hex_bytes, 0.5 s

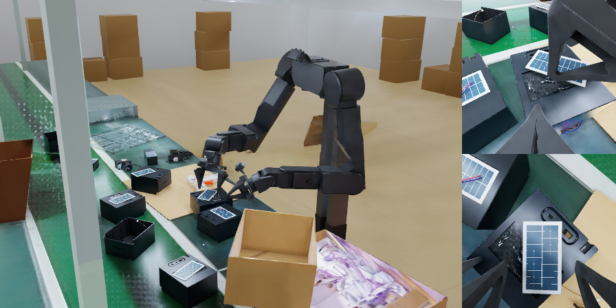R -85 759 1701, -15 91 -38, -93 -1 36, 75. L -7 781 1668, -90 44 -6, -7 0 100, 0. Camera 867, 0 34 94, 100 0 0

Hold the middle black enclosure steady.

7DE8128727C28037FD42F7F7800805800800800FFF
